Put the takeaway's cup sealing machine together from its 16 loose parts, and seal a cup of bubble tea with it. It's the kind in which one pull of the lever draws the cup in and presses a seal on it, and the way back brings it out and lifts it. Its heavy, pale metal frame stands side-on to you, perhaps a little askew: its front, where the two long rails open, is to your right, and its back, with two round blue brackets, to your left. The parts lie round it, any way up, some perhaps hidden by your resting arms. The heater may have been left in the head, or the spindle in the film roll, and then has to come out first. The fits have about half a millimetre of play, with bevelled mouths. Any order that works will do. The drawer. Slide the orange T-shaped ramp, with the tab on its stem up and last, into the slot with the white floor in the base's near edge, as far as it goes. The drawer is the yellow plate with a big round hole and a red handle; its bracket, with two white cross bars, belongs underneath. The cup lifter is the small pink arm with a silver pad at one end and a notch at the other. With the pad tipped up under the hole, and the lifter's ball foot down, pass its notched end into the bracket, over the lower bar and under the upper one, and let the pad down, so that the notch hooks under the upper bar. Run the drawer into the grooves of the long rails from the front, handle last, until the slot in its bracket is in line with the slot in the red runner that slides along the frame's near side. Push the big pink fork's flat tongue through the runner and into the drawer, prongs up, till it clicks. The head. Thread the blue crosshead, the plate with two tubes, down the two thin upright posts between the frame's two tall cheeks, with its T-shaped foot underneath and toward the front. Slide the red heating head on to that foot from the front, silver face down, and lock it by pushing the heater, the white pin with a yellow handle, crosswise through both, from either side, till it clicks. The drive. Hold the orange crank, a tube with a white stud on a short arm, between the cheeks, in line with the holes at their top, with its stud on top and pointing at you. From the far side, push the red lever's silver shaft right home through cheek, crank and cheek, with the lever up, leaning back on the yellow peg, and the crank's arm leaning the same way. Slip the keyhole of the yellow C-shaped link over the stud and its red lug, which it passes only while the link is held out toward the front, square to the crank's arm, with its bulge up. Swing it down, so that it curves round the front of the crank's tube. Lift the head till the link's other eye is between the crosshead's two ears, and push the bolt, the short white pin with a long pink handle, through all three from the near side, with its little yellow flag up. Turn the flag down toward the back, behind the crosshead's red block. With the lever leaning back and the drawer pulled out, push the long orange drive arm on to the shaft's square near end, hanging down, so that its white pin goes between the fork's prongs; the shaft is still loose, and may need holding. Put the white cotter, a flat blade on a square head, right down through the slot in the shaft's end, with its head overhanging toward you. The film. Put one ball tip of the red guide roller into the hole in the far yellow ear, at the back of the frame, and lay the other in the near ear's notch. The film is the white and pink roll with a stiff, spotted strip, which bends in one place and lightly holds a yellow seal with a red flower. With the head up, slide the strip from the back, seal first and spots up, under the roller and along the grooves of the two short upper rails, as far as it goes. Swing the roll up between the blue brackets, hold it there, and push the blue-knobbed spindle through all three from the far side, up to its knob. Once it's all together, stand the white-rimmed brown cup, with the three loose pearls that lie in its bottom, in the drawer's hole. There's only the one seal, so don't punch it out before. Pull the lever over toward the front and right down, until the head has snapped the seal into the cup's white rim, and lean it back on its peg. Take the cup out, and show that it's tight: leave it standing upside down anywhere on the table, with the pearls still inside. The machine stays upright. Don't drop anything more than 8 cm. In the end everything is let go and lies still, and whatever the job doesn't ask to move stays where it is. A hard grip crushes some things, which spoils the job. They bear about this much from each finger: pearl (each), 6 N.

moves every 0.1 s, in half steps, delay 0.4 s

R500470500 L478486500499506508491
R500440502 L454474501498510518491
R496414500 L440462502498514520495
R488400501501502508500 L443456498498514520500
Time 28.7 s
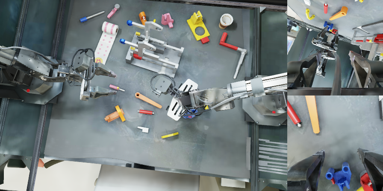C579 R535721287484598513552498585059 L479693299594533490498532595059

R490398501501502508500 L449456497502512522500
R490398501501502508500 L454456499510510523500
R497412512504508520500 L452456503519512526500
R504424522507514531500 L450456503519514530500
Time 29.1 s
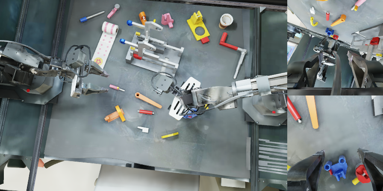C579 R537711287486598513552496585059 L470690299588545483501534594052

R509442531510518537500 L452456501517514532500
R514460535512518539500 L454456501518514534500
R516470537512520539500 L460460502518512534500
R518472534514518539500 L462464500518512536500
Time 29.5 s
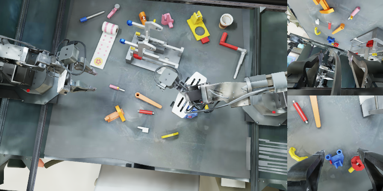C579 R537697289479596516556499583059 L460685299576562481500529596052

R518472536514518539500 L465468495518512536500
R516472535514518539500 L467468495518512536500
R516472537514518537500 L470470497518512536500
R518474536516518537500 L470468499518512534500
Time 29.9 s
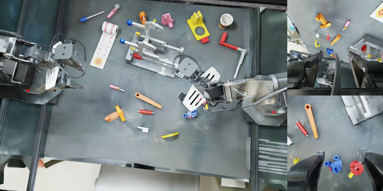C579 R541692295461588526567507574059 L452680300559579484501519598052

R518474534516516537500 L472470499520512534500
R518476534516516537500 L472470497520512534500
R518474536516518535500 L483478496512508521500
R518476536516518535500 L494486497507502507500
